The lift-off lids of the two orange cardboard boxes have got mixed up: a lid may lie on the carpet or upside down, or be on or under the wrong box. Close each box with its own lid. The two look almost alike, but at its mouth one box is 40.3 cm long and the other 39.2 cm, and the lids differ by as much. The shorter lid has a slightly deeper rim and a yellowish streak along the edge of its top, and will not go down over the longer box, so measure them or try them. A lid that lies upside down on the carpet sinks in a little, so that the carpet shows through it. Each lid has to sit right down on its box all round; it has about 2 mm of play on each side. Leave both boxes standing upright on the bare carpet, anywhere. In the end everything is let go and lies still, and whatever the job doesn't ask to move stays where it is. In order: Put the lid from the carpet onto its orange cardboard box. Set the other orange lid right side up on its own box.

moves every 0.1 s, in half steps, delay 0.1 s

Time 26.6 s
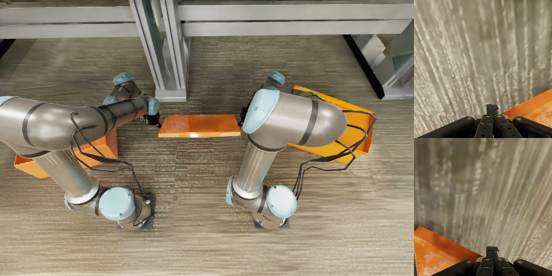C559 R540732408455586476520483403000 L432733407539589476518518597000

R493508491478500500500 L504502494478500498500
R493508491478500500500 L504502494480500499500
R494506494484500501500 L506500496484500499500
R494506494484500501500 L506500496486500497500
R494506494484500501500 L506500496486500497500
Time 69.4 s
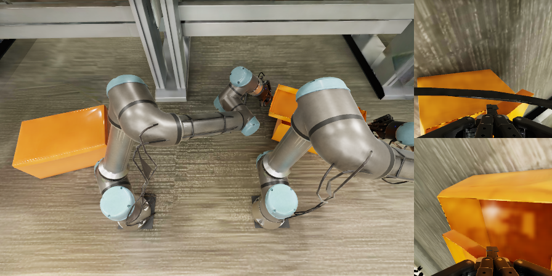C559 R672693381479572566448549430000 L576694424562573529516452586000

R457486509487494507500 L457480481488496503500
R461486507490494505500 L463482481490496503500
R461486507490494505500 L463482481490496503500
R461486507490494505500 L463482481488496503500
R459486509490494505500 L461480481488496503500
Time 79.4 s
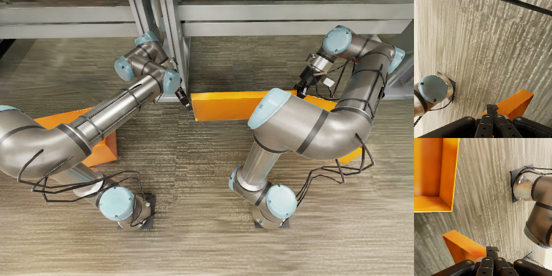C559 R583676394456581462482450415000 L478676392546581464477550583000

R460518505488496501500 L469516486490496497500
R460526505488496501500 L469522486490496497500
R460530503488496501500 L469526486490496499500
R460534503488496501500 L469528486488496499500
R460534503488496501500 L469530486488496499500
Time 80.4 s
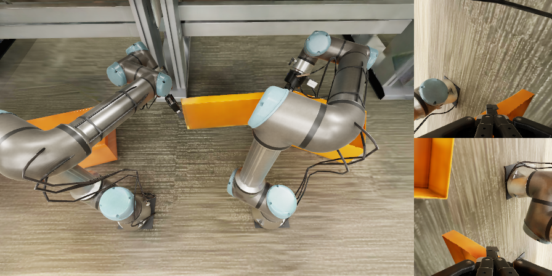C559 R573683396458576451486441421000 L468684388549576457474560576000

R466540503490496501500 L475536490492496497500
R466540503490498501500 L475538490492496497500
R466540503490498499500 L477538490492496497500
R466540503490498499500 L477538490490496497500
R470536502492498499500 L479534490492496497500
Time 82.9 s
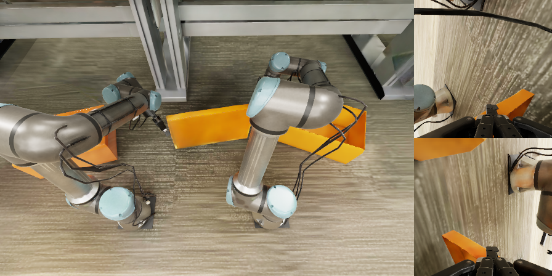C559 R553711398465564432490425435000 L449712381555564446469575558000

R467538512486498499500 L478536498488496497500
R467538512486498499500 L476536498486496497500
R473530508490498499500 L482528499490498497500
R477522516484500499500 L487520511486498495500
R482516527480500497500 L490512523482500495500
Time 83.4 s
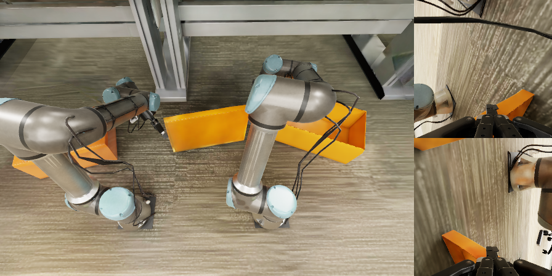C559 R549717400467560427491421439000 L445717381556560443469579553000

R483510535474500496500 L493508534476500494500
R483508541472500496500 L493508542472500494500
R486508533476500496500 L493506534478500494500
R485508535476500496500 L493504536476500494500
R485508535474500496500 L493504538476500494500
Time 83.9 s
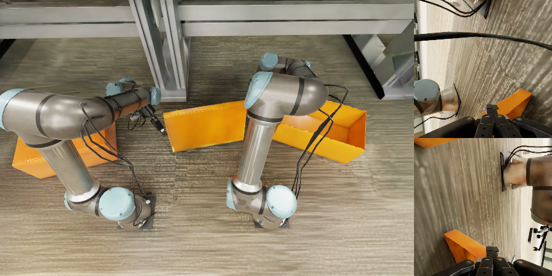C559 R547718405468551420489414450001 L444719386558551436471586542000

R485508539472500496500 L495504542474498494500
R485508543470500496500 L495504546472498494500
R487506535476502496500 L497502538476498494500
R487508535482502497500 L497506538484498497500
R487510535490502497500 L495508538490500497500
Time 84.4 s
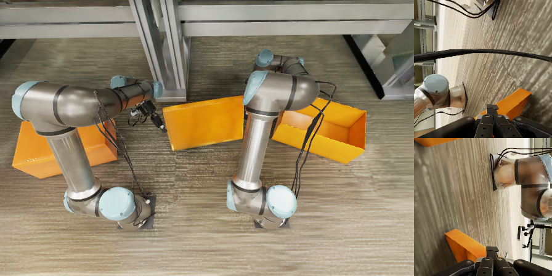C559 R546719411469542414487409460000 L443720391559541431473591531000

R487514539494500500500 L495512542
R485516543 L495514544
R485518545 L493516546
R485514537 L495514540
R486514533514502503500 L495512536516498501500
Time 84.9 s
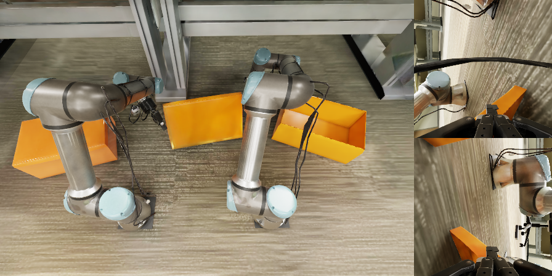C559 R545721416470539413487408463000 L442721397559538429474592528000

R488514529528502506500 L496512532530498504500
R488514529541502509500 L496512530544498507500
R488512527551502510500 L498512528554500508500
R488512527555502512500 L498510528557500510500
R490512527557502512500 L498510528559500510500
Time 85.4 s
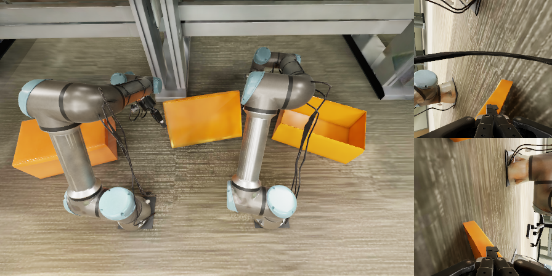C559 R544724421468553421489415448000 L440724402558552438471585544000

R490512527559500512500 L498510528559500510500
R490512527559500512500 L498510528561500511500
R490512525561500511500 L500510528561500511500
R490512525561500511500 L500510526561500511500
R490512525561500513500 L500510526561500511500
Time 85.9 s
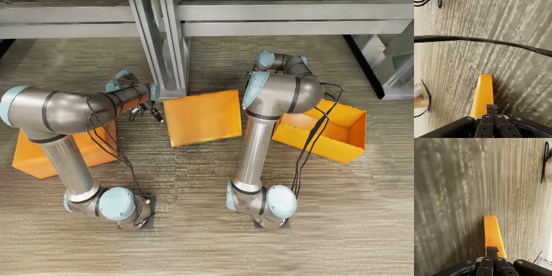C559 R544726425465571439493433426000 L440726406554571455467568566000

R488512525559500512500 L498510526562500509500
R488512525559500512500 L498510526562500509500
R488512523559500512500 L498510526562500509500
R490512523559500512500 L498510526561500511500
R490512523559500512500 L498510524561500511500
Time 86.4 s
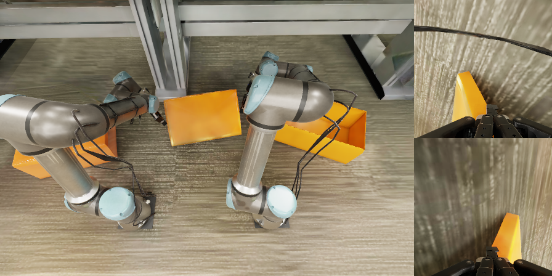C559 R543728429461584463497459409000 L439729410550584479464542583000

R490512521559500512500 L500510524561500511500
R490512521559500512500 L500510522559500510500
R491508515545500509500 L501506518546500507500
R491508513543500509500 L501504516544500507500
R491508513539500509500 L501504514542500505500
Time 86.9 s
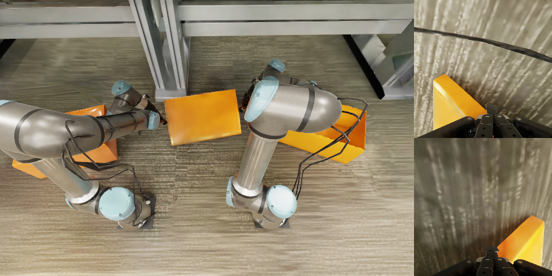C559 R542730433456589489498487401000 L438731413545589505462513592000

R491508511537500509500 L501504514540500505500
R491508511537500509500 L501504514538502505500
R491506511535500509500 L501504512536502505500
R491506509533500508500 L501504512534502505500
R493506510530500506500 L501504510532500504500
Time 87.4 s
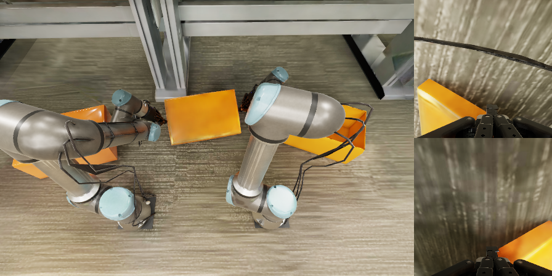C559 R542732435452588507498507400000 L438732415542588523462494592000

R493506508528500506500 L501504508528500504500
R493504508526500506500 L502504506526500504500
R494504506524500506500 L502504506524500504500
R494504506522500506500 L502504506524500504500
R494504506522500506500 L502504506522500504500
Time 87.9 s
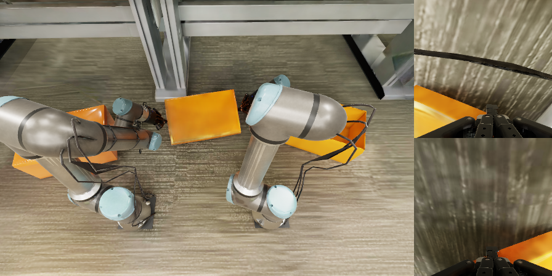C559 R542733436450585519498521402000 L438733417540585536462480590000

R494504504520500505500 L502502506520500503500
R494504504520500505500 L502502504520502503500
R494504504518498505500 L502502504520502503500
R494506504518498505500 L502504504520502503500
R494506504518498505500 L502504504520502503500
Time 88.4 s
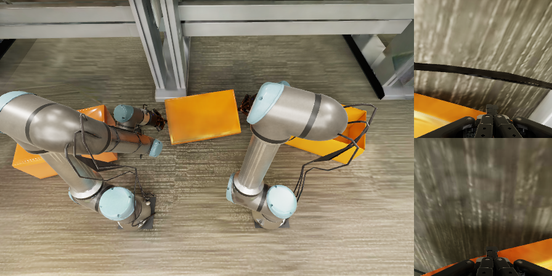C559 R541733437449581528497531405000 L438734418538581544463469588000

R494506504520500505500 L502504506520500503500
R494506506520500505500 L502504506520500503500
R494506504516500503500 L502502504516500501500
R494504502510500503500 L502500502512500501500
R494502500506500502500 L502498500506502500500
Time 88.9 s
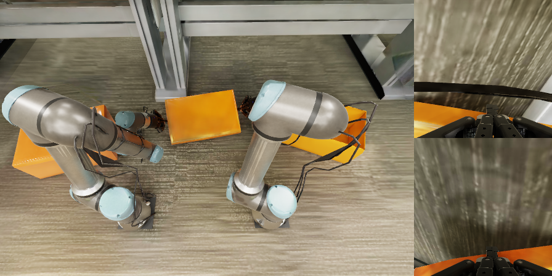C559 R541734438447577536497540409000 L438735419536577552463460584000

R494502498
R494502498
R494502498
R494502498
R494500498
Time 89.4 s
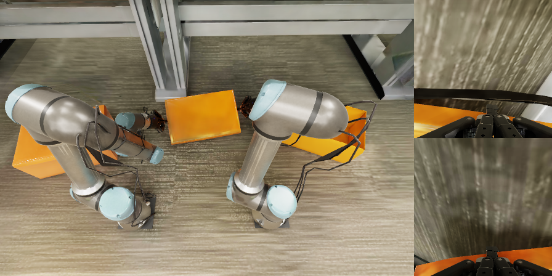C559 R541734438447576538497542409000 L437735419536577553464459584000

R494500498
R498456498 L506452498
R502412496 L510408499
R531384488498502502500 L536380503500504498500
R558372480496506502500 L562368505498508498500
R584376470494510502500 L586372504496510498500
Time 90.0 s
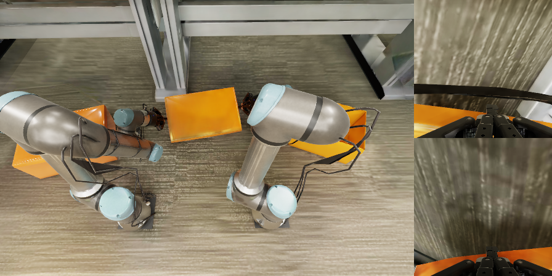C559 R543725437447576537496541409000 L440725419537577552465459584000

R603382462494512502500 L604376506494512498500
R615388458492512499500 L616382505494514500500
R622392455492512499500 L622384505492514499500
R624394455492514499500 L626386505492514499500
R624394453492514501500 L628386505492514497500
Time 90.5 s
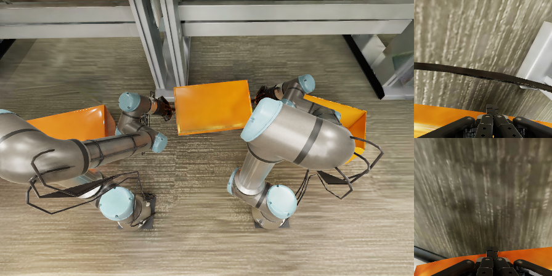C559 R558709433449578537491538408000 L454710420540578548470462587000

R626398453492514501500 L630392506492516497500
R628402453492514501500 L632398506492516497500
R607426460492512501500 L612422504494514498500
R587448466494510500500 L594444501496512498500
R568468473496508500500 L574466499496508500500
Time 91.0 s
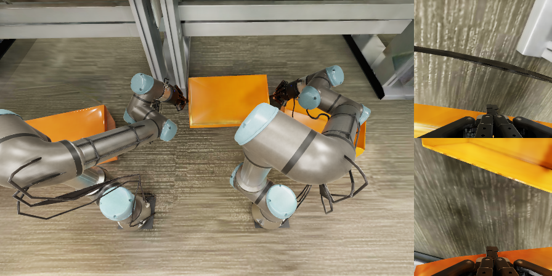C559 R579694425452579538483534407000 L473694422543580541476466591000

R556482478496506500500 L562480501496508500500
R549488482496506500500 L556486500496506500500
R545492483496506500500 L554490502498506500500
R539494485 L548492502498506498500
R539496485 L548494502498506498500
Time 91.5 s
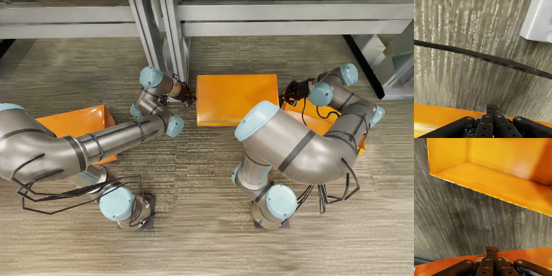C559 R587692423454580538481532407000 L481692422544581538479468592000

R539496485498504502500 L548496502498506498500
R541498485 L548496500496506498500
R541498485496506502500 L550496500496506498500
R543500485496506502500 L552496500496506500500
R543500483496506502500 L552498500496506500500
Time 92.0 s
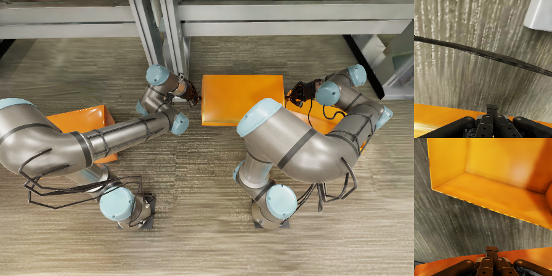C559 R593692420455581538479531407000 L488692422546581536481469593000

R539500485 L548498500498506500500
R539500485498504502500 L548498500498506498500
R539500485498504502500 L548498500498506498500
R541502485496504500500 L550498500498506498500
R543502485496506500500 L552498500498506498500
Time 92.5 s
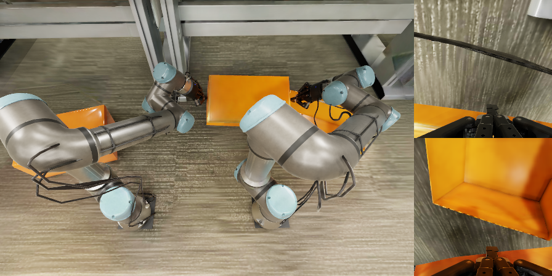C559 R600692418456581538476530408000 L494692423546582533484471594000

R543502483496506500500 L554500500496506498500
R543502483496506502500 L554500500496506498500
R539502485 L548500502496506500500
R539502485 L548500500498506500500
R539502485498504502500 L550500500498506500500
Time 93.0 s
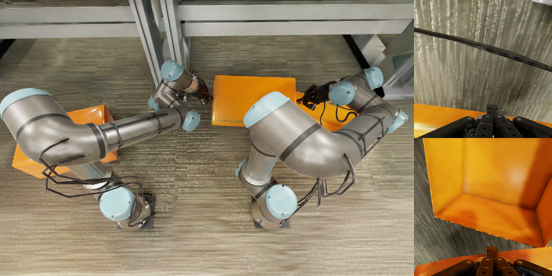C559 R607692416457582537473528408000 L501693423547582531486472595000

R541504485498504502500 L550500500498506498500
R543504485496506500500 L552500500496506498500
R543504485496506500500 L554500500496506498500
R543504485496506500500 L554500500496506498500
R539502485 L548500500498506498500
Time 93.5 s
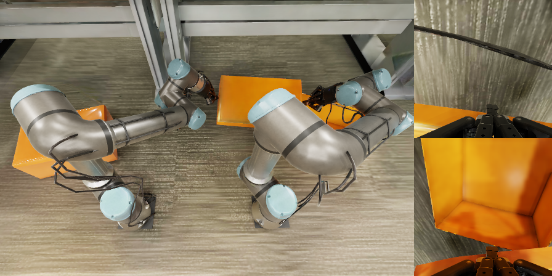C559 R614692413458583537471527408000 L508693424548583528489474596000

R539502485498504502500 L548500500498506498500
R539502485498504502500 L550500500498506500500
R541504485496504502500 L552502500496506500500
R541504485496506502500 L552502500496506500500
R543504485496506502500 L554502500496506498500
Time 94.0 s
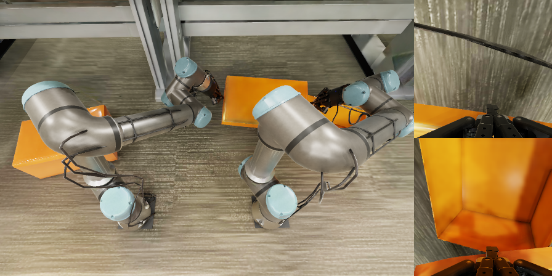C559 R620693411459583537469526408000 L515694424549583526491475596000

R543504485496506502500 L554502500496506498500
R537504487 L548500500498506498500
R537502485 L548500500498506498500
R537502485498504502500 L548500500498506500500
R539502485498504502500 L552500500498506500500
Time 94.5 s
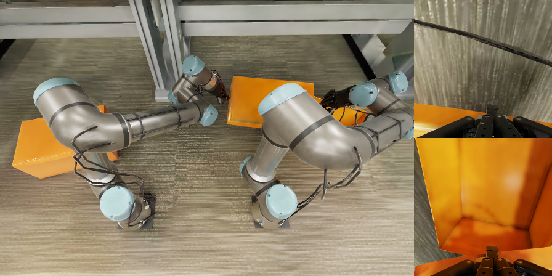C559 R627693409460584537466524409000 L522694425550584523493477597000

R541504485496506500500 L552502498496506500500
R543504485496506500500 L554502498496506498500
R543504485496506500500 L554502498496508498500
R539504487498506502500 L550500498496506498500
R537502487498506502500 L550500500498506498500
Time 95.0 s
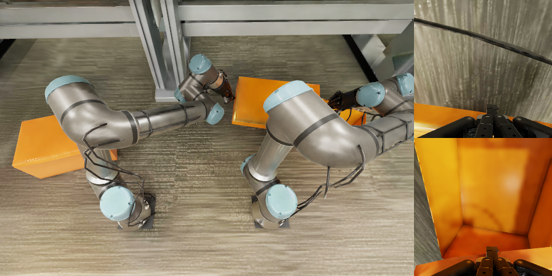C559 R633693406461585536464523409000 L529695425550584520496479598000

R537502485 L550502500498506498500
R539502485496504502500 L552502498498506500500
R541502485 L552502498498506500500
R541504485496504502500 L554502498496508500500
R541504485496506502500 L554502498496508498500
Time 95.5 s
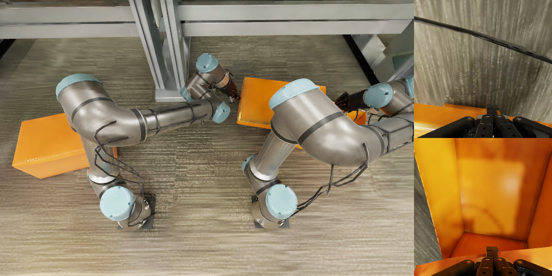C559 R640694404462585536462521410000 L536696425551584518498480598000

R537504487498506502500 L550500498496506498500
R537504487498506502500 L550500498498506498500
R537502487498506502500 L550500498498506498500
R539502485496506502500 L552502498498506498500
R541502485496504502500 L554502498496506500500
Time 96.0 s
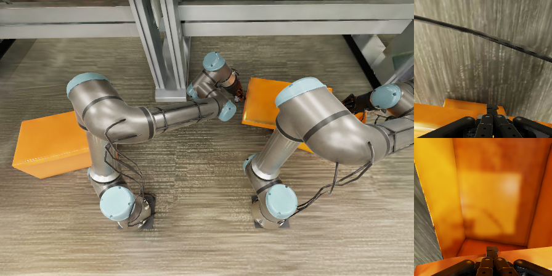C559 R646694402463586536459520411000 L543697426552584515501482598000

R541504485496504502500 L554502498496506500500
R541504485496504502500 L554502498496506500500
R537504487 L550502498498506498500
R537502487498504500500 L550502498498506498500
R537502487498506500500 L550502498498506498500
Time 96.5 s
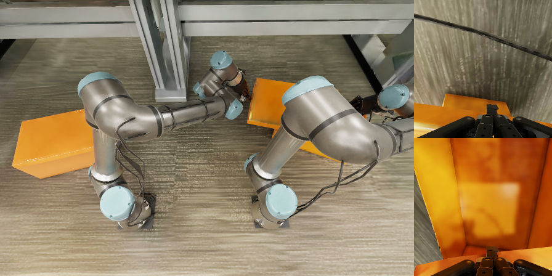C559 R653694399464586535457518412000 L550697426552585513504483599000

R539502485498506500500 L552502498496508498500
R541502485496506502500 L554502498496508498500
R541504485496506502500 L554502498496508500500
R541504485496506502500 L554502498496506500500
R537504487498506502500 L552500498498506500500
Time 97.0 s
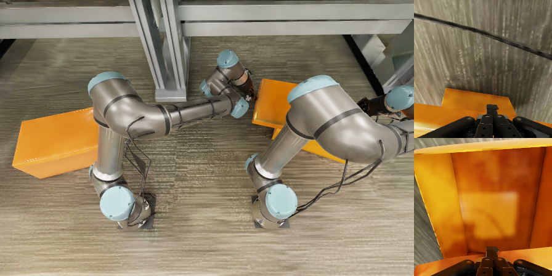C559 R660695397465587535454517413000 L558698427552585509507485599000

R537502487 L552502498498506500500
R537502487498504502500 L552502496498506498500
R539502487496504502500 L552502496498506498500
R539502487496504502500 L554502496496506498500
R539504487496506502500 L554502496496506498500
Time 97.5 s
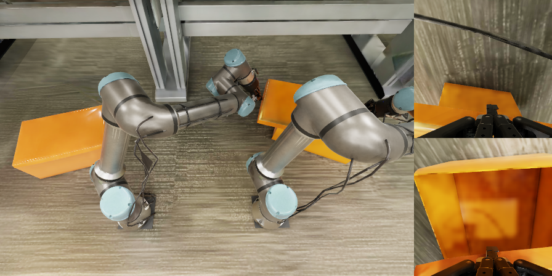C559 R665695395466587535453516413000 L565699427553585507509486599000

R539504485496506502500 L554502496496508498500
R537504487498506502500 L552502496498506498500
R537504487498506502500 L552502496498508500500
R539502487 L552502496498506500500
R539502487498506502500 L552502496496506500500
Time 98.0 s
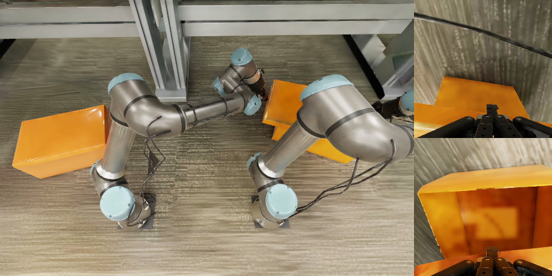C559 R672695393467588534450515415000 L572700427553585504511488599000

R539502487496504502500 L554502496496506498500
R539502487496506500500 L554502496496506498500
R537502487496504500500 L552502496496506498500
R535504487496504500500 L550502496498506498500
R527504490 L540500495498506500500
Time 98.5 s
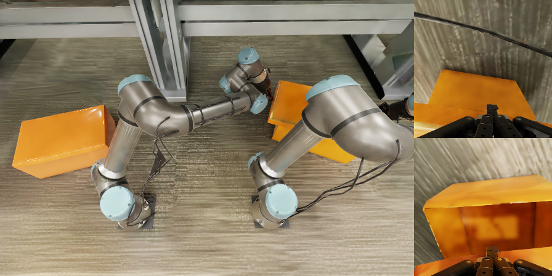C559 R678695390468589534448513416000 L579701428553585502514490599000

R525502492498504502500 L538500497498506500500
R523502492 L536500497
R523502494 L534500497
R521502494498504502500 L533500494498504498500
R521502494 L531500494
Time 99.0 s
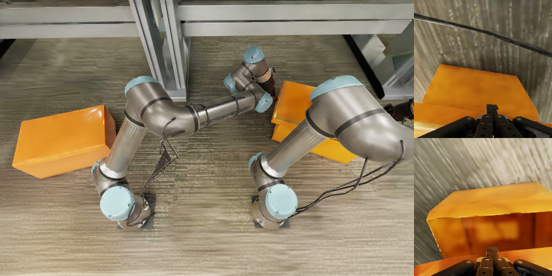C559 R683695389469589533447512416000 L585701428553585500516491598000

R519502493 L529500494
R516502495 L529500494498504498500
R514502495 L526498496
R512502497500502502500 L524498496
R510502497 L522498496
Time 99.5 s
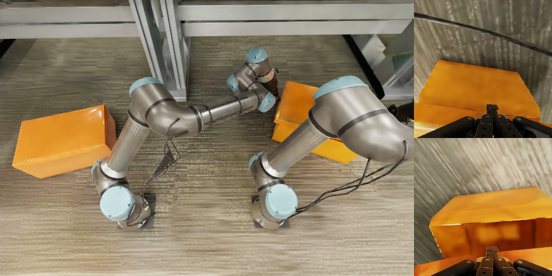C559 R685695388469589533446512417000 L588702428553585499517491598000

R508502497 L521498494
R508502499 L519498493500504500500
R506502498500502502500 L517498493
R506502498 L515498493
R504502498 L515498493
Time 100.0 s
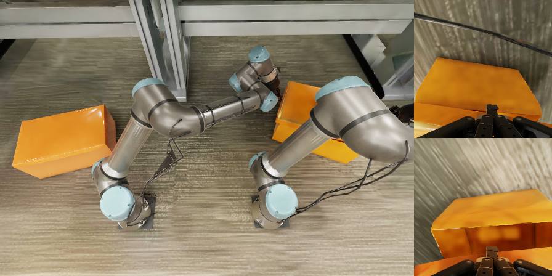C559 R687696387469589533445512417000 L590702428553585498517491598000

R504502498 L514498495
R504502498 L514498495
R504502500498502502500 L514498495
R504502500 L514498495498504498500
R504502500 L512498495
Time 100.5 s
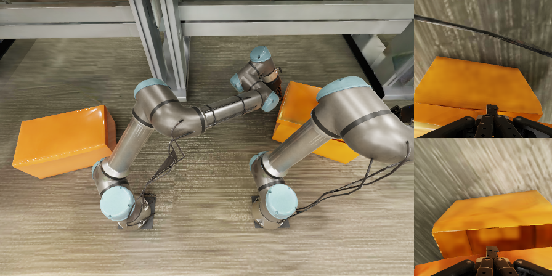C559 R688696386470589533444511418000 L591702428553585498518492598000

R504502500 L513498493
R504502500 L512498495
R502502500 L512498495
R502502500 L512498495
L510496495
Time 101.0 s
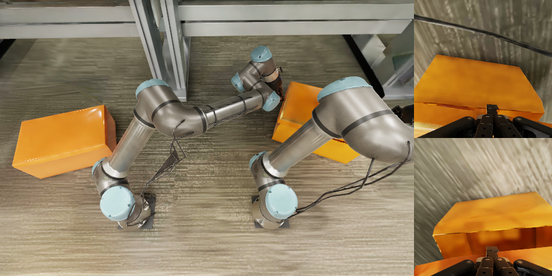C559 R690696386470590532444511418000 L593702428553585496519492598000

L508496495
L506496494
L506496494
L506496494
L506496494
L504498494
L504498494
R498512502 L505508492
R498524502 L507518492
R500536502 L507530490
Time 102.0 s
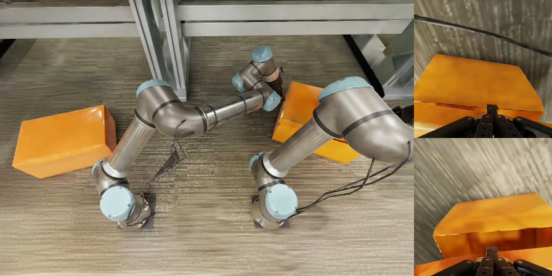C559 R690696386470590532444511418000 L593703428553584496519492598000

R500546500 L507538490498500500500
R502544498 L509536489
R506540498 L513534487
R512530495 L519524485
R519520493 L525516484
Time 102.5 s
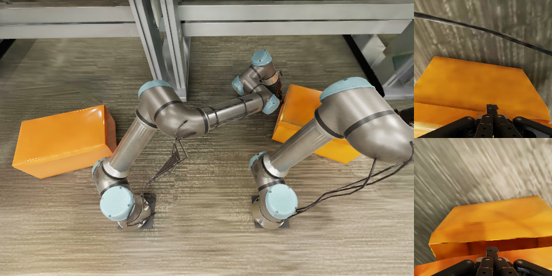C559 R691702386470590532444511418000 L594708427553585496519493598000

R519514493 L527508486
R518508497 L527502490
R516504503 L524498498
R511502511 L520498503
R509502519 L517496511
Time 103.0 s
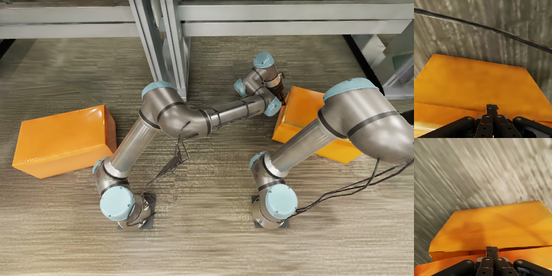C559 R694703385470590532444511418000 L597709427553585496519493598000

R506502525 L515496517
R502502524 L511498515
R501504520500500504500 L509496513
R499514514498500506500 L506500504498502504500
R497524510495500510500 L504502500495502508500
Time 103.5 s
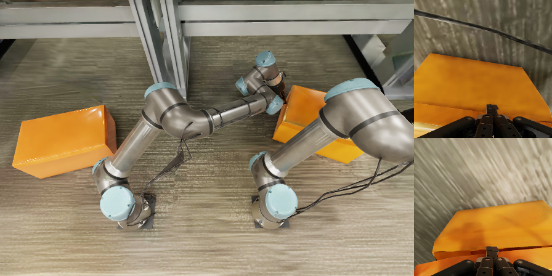C559 R695703387469590532444510418000 L598710429553585496519493598000

R496534506493500514500 L502504498493502512500
R494540504491500515500 L502506496493500512500
R494540504491500513500 L500506496493500512500
R494540504491500511500 L500508496493500510500
R494536504493500510500 L502510496493500508500
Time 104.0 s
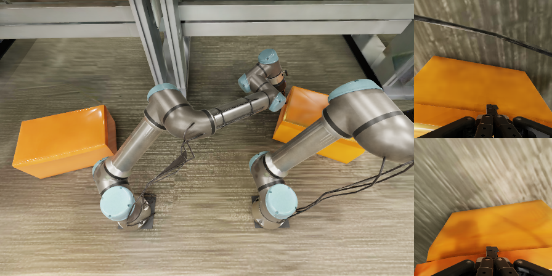C559 R695708388464589529443504418000 L598711429548588493519498598000

R496532504495500508500 L502512494496500506500
R496528504498500506500 L504514496
R496524504 L504516496
R496522504 L504516496
R496522504 L504518496
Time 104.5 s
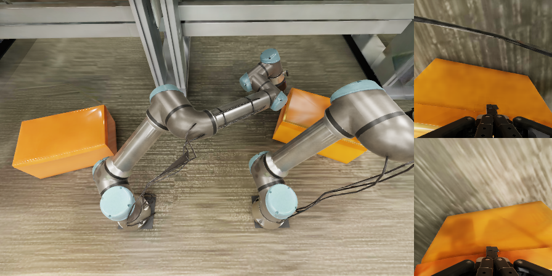C559 R695712388462588527443501418000 L598713429545589491519500598000

R496518502 L502512496
R498514502 L500510496
R504510498 L494506500
R510508497 L488502501
R515500493 L482494505
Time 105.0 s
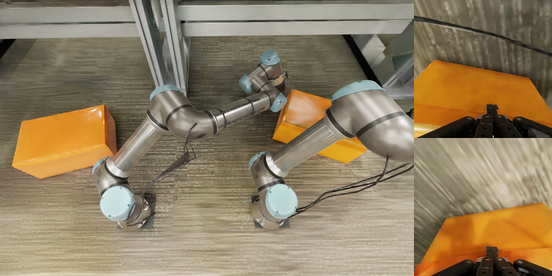C559 R696714388462588527443500418000 L598715429545589491519500598000

R521490492 L477484508
R521460492500500500514 L479452510500500498514
R517432493 L481424509
R515426493500500500530 L483418507500500498530
R515426493500500500530 L483418509502500498530
